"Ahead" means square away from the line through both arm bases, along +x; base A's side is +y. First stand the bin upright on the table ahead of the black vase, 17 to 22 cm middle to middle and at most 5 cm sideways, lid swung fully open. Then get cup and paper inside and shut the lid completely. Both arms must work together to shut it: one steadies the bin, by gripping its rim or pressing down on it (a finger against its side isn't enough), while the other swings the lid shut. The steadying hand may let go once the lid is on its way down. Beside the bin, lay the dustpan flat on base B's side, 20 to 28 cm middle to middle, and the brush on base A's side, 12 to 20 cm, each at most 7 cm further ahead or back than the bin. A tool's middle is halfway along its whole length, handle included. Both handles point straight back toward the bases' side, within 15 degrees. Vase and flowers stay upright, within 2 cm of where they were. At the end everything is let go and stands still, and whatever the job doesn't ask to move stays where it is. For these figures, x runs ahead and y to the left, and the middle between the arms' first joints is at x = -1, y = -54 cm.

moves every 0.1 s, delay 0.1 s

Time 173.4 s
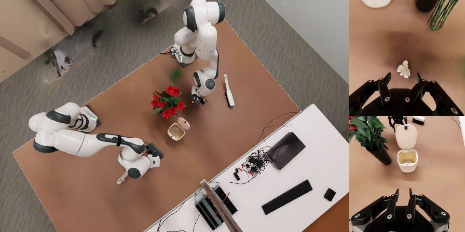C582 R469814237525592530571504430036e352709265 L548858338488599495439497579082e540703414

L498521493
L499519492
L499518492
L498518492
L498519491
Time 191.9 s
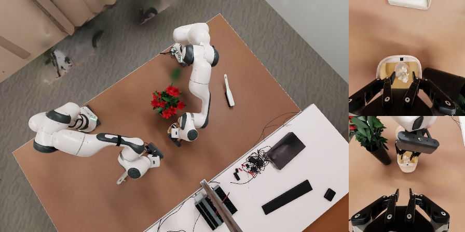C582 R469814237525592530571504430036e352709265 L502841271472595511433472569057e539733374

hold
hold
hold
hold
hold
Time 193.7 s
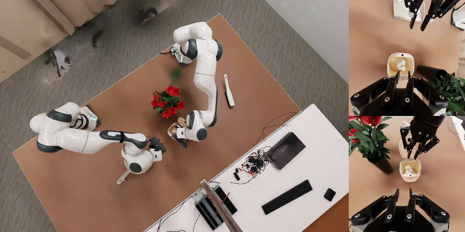C582 R477817251534586539571504430036e354710265 L509818270465593510430467564030e543726379

R526515535509500487500 L512454503500490515482
R526515535510500487500 L517459507499490515487
R526514536510500487500 L521463511499491514489
R524513532509501488500 L522471514499492513490
R524514533509501488500 L525482519499494511500
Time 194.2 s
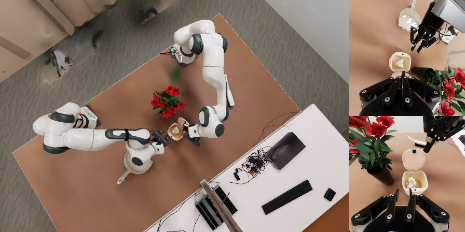C582 R485821267543576548572503430036e358713263 L518803271451587506429456554000e549722385

R524513534510501487500 L527490523499495509500
R522512531509501488500 L524495522498496508500
R516510519506502491500 L526497524498496507499
R511506507504502494500 L528497525498496507499
R508502499502502495500 L524497523498497506499
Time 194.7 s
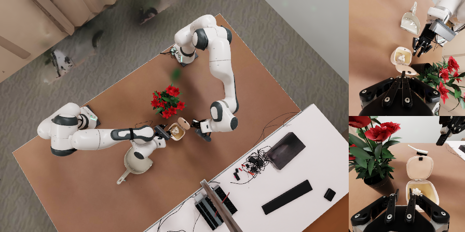C582 R491825279550567555572502431036e362717260 L531800278444583503429450550000e553718392

R507499496502502495500 L524506523498497506499
R507498496501502495500 L522516522498496506499
R507499497501502496500 L514516517498497506499
R507499497501502496500 L503524510497497505499
R507500498501502496500 L494527502496497504499
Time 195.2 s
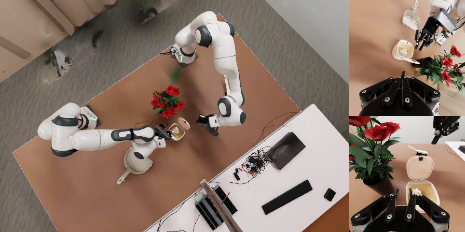C582 R491826279551566555572502431036e362717260 L541804286440580503431447548000e556715396

R507500497501502496500 L488528498496497503499
R507500497501502496500 L489521496497497503499
R506500497501502496500 L489518494497497502499
R506500497501502496500 L489516491496497502499
R506500498501502496500 L489517489496498502499
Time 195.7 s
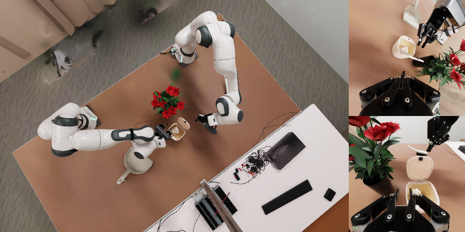C582 R492826279551566555572502431036e362717260 L540813288440580503431446548000e557716396

R506500498502502496500 L490516490496498503499
R506500498502501496500 L490515490497498503499
R506500497501501496500 L492515489497497503499
R506500497501501496500 L492514489496497503499
R506500498501501496500 L492514489496498503499
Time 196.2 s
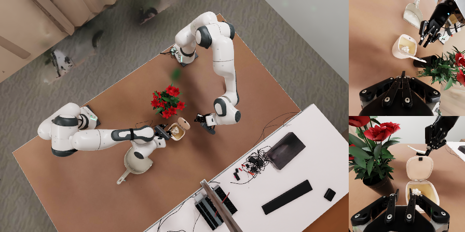C582 R492825279551566555572502430036e362717260 L538817289440580502430447548000e557716396

R506500498501501496500 L491513489496498503499
R506500498501501496500 L492510489497498503499
R506500497501501496500 L493507489497497503499
R506500497501502496500 L494505489497497503499
R505501497502502497500 L495504489497497503499
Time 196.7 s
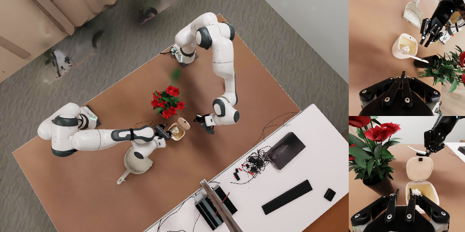C582 R492825279552566555572501431036e362717260 L537819289440580502431447548000e557717395

R505502498501501498500 L494504489497497503499
R504502499 L494504489497497503499
R504502499 L494504489497497503499
R505501499 L494504489497497503499
R505501499 L494504489497497503499
R505501499 L496505491497498502499
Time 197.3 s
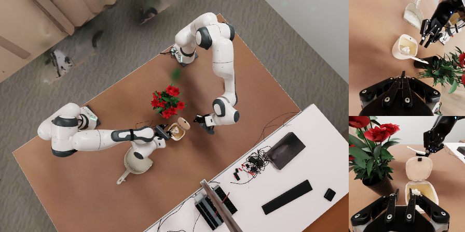C582 R492825279552565555572501430036e362717259 L537819287439579501431446548000e557717395

R505501499 L498505495
R505501499 L500503498
R504501499
R504501499
R503501499
